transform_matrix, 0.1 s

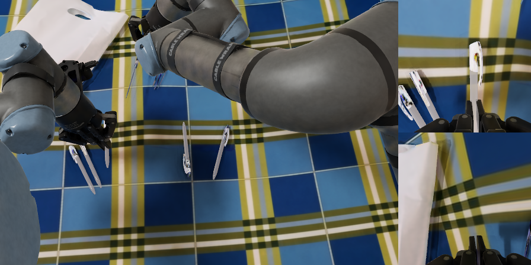R 738 71 37, 12 49 -86, -22 -84 -50, 6. L 480 155 32, -3 -29 -96, 6 -95 29, 7. Camera 2 -2 844, 51 -5 -86, -9 -100 1
right matrix: 0.968 -0.220 0.123 0.738 -0.252 -0.836 0.487 0.071 -0.004 -0.502 -0.865 0.037; gripper: 0.006
left matrix: 0.998 0.063 -0.027 0.480 0.052 -0.955 -0.293 0.155 -0.044 0.291 -0.956 0.032; gripper: 0.007

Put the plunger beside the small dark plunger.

right matrix: 0.958 -0.250 0.139 0.745 -0.286 -0.830 0.479 0.046 -0.004 -0.499 -0.867 0.036; gripper: 0.000
left matrix: 0.959 0.284 0.001 0.466 0.282 -0.953 -0.106 0.158 -0.029 0.102 -0.994 0.027; gripper: 0.000
